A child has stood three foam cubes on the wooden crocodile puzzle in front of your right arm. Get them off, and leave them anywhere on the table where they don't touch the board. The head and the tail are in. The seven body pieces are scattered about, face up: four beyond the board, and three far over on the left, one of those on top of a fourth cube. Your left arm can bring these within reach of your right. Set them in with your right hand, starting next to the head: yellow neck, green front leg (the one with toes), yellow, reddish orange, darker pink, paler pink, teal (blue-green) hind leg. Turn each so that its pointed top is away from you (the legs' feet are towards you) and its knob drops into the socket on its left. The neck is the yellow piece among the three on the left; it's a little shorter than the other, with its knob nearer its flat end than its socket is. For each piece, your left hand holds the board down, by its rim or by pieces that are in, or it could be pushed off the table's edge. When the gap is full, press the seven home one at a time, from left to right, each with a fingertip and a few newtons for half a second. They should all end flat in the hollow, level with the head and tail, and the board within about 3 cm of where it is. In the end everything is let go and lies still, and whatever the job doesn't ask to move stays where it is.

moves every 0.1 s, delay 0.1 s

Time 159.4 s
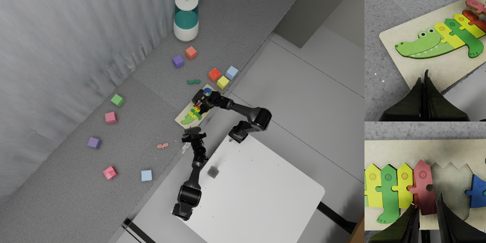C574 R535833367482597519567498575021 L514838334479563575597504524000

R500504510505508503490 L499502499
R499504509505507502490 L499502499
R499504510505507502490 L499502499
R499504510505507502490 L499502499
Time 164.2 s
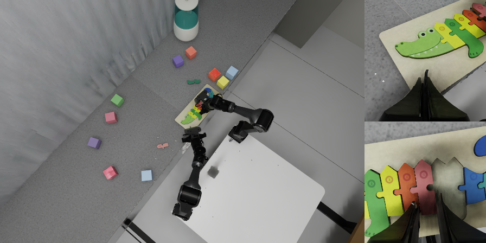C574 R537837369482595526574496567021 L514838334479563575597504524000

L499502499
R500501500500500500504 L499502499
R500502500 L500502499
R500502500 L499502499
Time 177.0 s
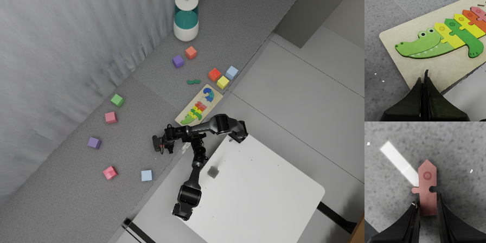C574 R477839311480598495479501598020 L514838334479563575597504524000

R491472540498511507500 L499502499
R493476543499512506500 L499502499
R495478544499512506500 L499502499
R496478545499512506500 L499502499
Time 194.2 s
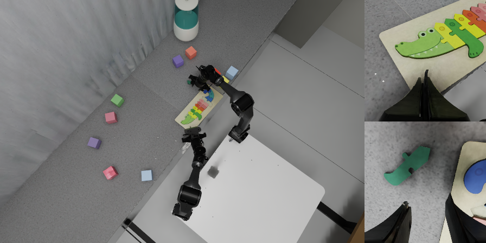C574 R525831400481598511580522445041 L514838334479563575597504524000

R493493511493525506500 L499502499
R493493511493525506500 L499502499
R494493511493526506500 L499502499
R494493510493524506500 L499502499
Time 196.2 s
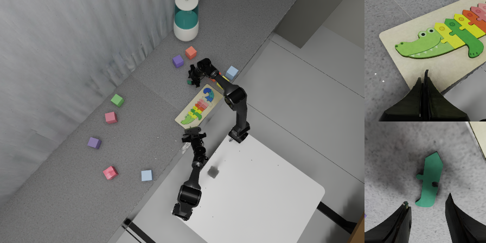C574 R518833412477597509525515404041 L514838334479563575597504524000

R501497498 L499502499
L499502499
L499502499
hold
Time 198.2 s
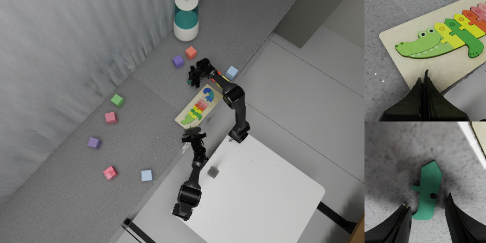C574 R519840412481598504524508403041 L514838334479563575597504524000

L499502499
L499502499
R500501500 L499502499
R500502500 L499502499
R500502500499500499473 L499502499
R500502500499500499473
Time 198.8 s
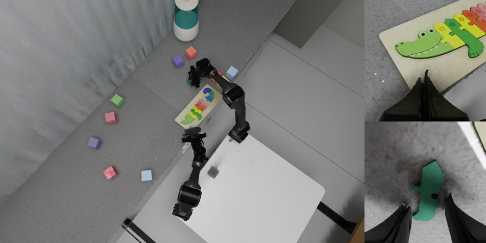C574 R519840412481598504524508403035 L514838334479563575597504524000

R500502500500500500485 L499502499
R501501499500499500494 L499502499
R501501499500499500494 L499502499
R501501499500499500494 L499502499
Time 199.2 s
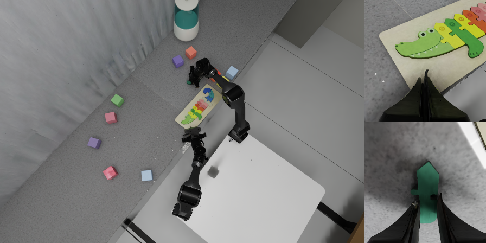C574 R519840413481598504524508403020 L514838334479563575597504524000

R501497499501499500504 L499502499
R501492499502500501500 L499502499
R501489498503497502500 L499502499
R502485499504495502500 L499502499
R502484500507488502500 L499502499
R503484500508483502500 L499502499
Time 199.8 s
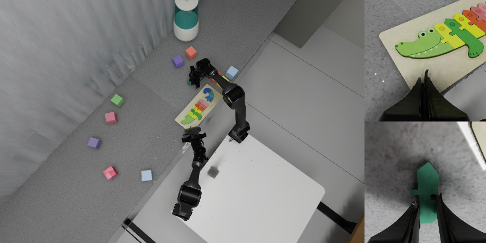C574 R519838412480598504530510405020 L514838334479563575597504524000

R504487500508479501500 L499502499
R503489500508478500500 L499502499
R503490500508477500500 L499502499
R503491499508477500500 L500502499
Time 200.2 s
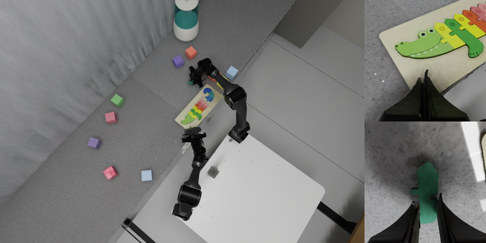C574 R521836411479598505551516416020 L514838334479563575597504524000

R504492499508476500500 L499502499
R504493500508476499500 L499502499
R504493500508476499500 L499502499
R503493500508477500500 L499502499
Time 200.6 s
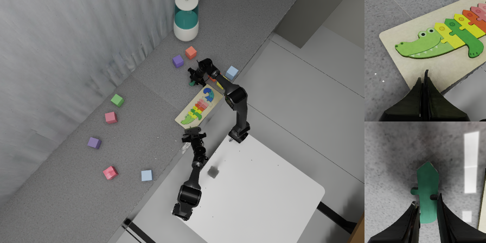C574 R522836410479598505570519431020 L514838334479563575597504524000

R504493500508477500500 L499502499
R504493500508477500500 L499502499
R503493501508477500500 L499502499
R503492502508477500500 L499502499
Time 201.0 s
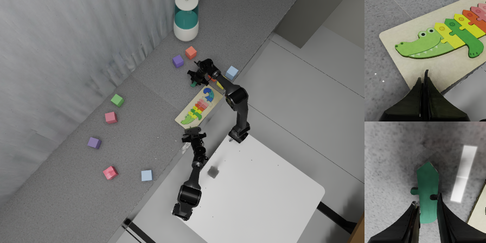C574 R523836409479598505586521453020 L514838334479563575597504524000

R503493502508477500500 L499502499
R503493501508476500500 L499502499
R503494500508476499500 L499502499
R503494501508476499500 L499502499
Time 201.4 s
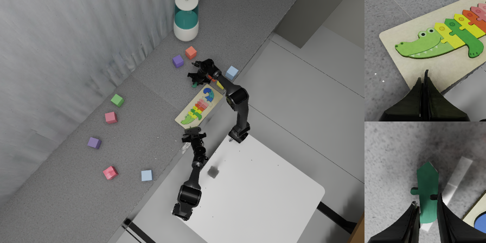C574 R525836409479598505596522482020 L514838334479563575597504524000

R503496501507477499500 L499502499
R503498501507477499500 L499502499
R503501501505481499500 L499502499
R502502501504484499500 L499502499
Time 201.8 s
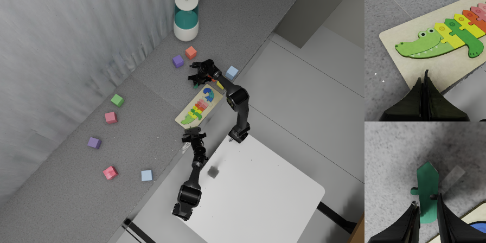C574 R525836408479598504598521504020 L514838334479563575597504524000

R501501503503490500500 L499502499
R500503503502495500500 L499502499
R500505503500498499500 L499502499
R499506503 L499502499
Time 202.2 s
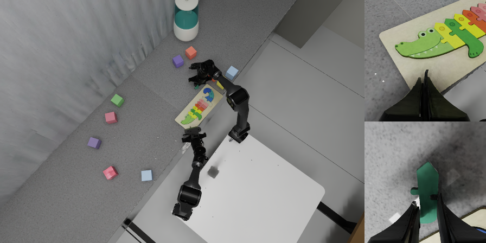C574 R526837407480598503597520516020 L514838334479563575597504524000

R499505503 L499502499
R499502504 L499502499
R499500504 L499502499
R499500503 L499502499
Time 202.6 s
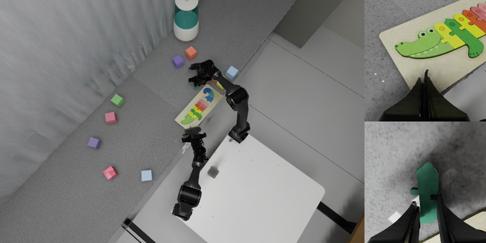C574 R526838408480598502597519516020 L514838334479563575597504524000

R499500504 L499502499
R499500504 L499502499
R499500503 L499502499
R499500503 L499502499
R499500503 L499502499
R499500503 L499502499
L499502499
L499502499
L499502499
L499502499
R500500500500500500518 L499502499
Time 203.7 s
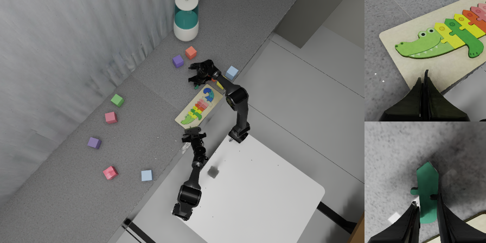C574 R526838408480598503597519516020 L514838334479563575597504524000

R500500500500500500518 L499502499
R500500499500500500512 L499502499
R501498499 L499502499
R501499498 L499502499
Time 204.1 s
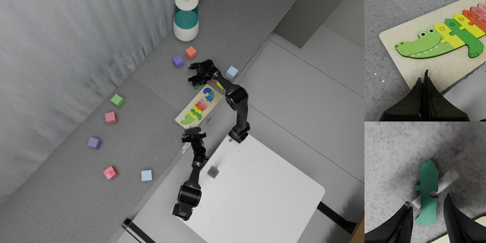C574 R526839409480598503597519516037 L514838334479563575597504524000

L499502499
R501500498505502496500 L499502499
R501501498511503491500 L499502499
R500502497515504488500 L499502499
R500504497516504486500 L499502499
R500503497511503491500 L499502499
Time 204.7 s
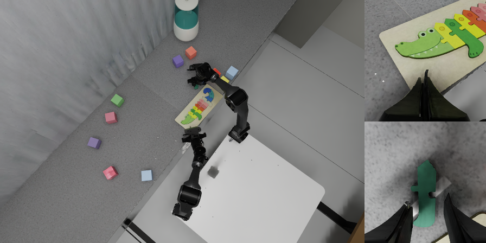C574 R526839409490598515599508515037 L514838334479563575597504524000

R501502498506502495500 L499502499
R500502497502501498500 L499502499
R501502498 L499502499
R501502498 L499502499
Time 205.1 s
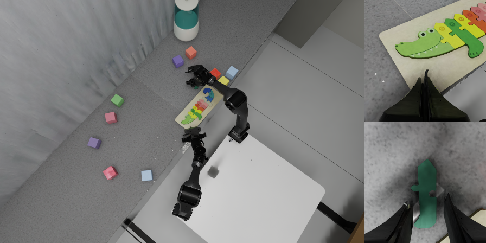C574 R526839409495598521599502514037 L514838334479563575597504524000

R501502498 L499502499
R501502498 L499502499
R501502498 L499502499
R501502498 L499502499
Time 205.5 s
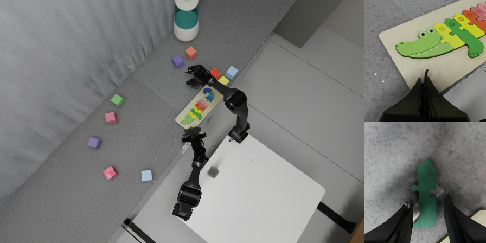C574 R526839409496597522599501514037 L514838334479563575597504524000

R501502499 L499502499
R501502499 L499502499
R501502499 L499502499
R501501499 L499502499
R501501499 L499502499
R501501499 L499502499
R501501499 L499502499
L499502499
L499502499
L499502499
L500502499
L499502499
R500501497 L499502499
R500501494 L499502499
R501501495500500500476 L499502499
R501501496500500500476 L499502499
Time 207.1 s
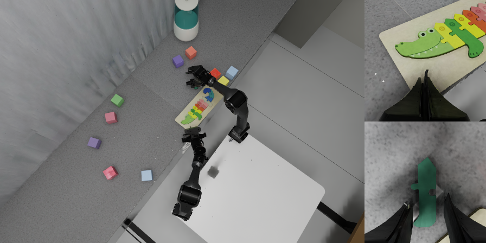C574 R526839408496597523599500514027 L514838334479563575597504524000

R499501498500500500487 L499502499
R498501499500500500492 L499502499
R498501499500500500492 L499502499
R498501499500500500492 L499502499
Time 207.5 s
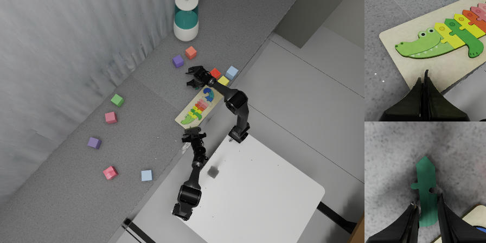C574 R527839407497597523599500513022 L514838334479563575597504524000

R498496500 L499502499
R498492502 L499502499
R500487501500498500490 L499502499
R500482501 L499502499
R506476492501491502490 L499502499
R511470484502485502490 L499502499
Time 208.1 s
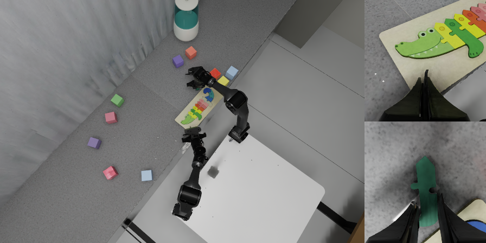C574 R528838405499598520599498516022 L514838334479563575597504524000

R517471475502480503490 L499502499
R520477470502478502490 L499502499
R521485468502477502490 L499502499
R520490469502477502490 L499502499
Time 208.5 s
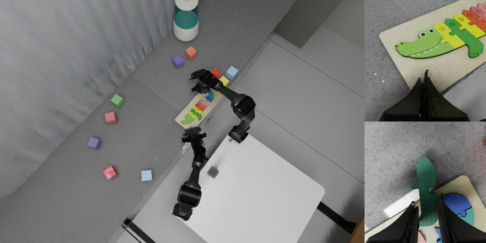C574 R535832393495598518592498538022 L514838334479563575597504524000

R517495471502478503490 L499502499
R513498476503480504490 L499502499
R508499482503483504490 L499502499
R504502488503487504490 L499502499
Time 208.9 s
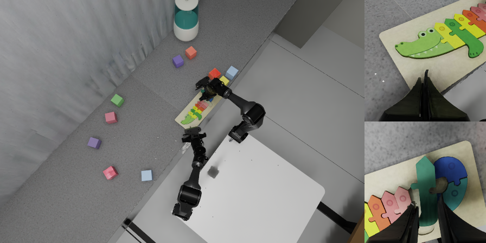C574 R543832382491598515581499558022 L514838334479563575597504524000

R501503492503490504490 L499502499
R500504495502492504490 L499502499
R498503497502493504490 L499502499
R496502499502495504490 L499502499
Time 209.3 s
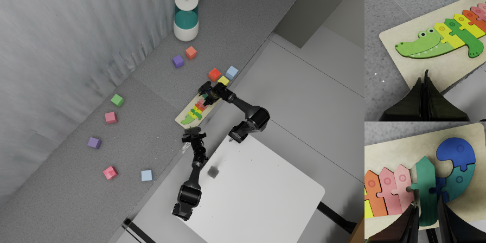C574 R545834378489598515575499566022 L514838334479563575597504524000

R496502501502496504490 L499502499
R496502501502496503490 L499502499
R496502501502496503490 L499502499
R496501501502496503490 L499502499
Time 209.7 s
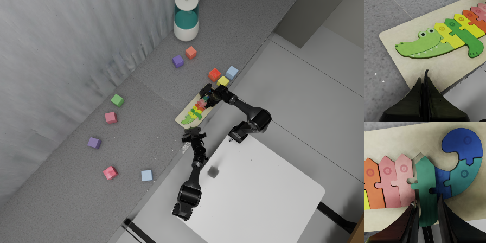C574 R547836375488598515571499570022 L514838334479563575597504524000

R494500502501498504490 L499502499
R492498504501499504490 L499502499
R491497506501500503490 L499502499
R492497507502500503490 L499502499
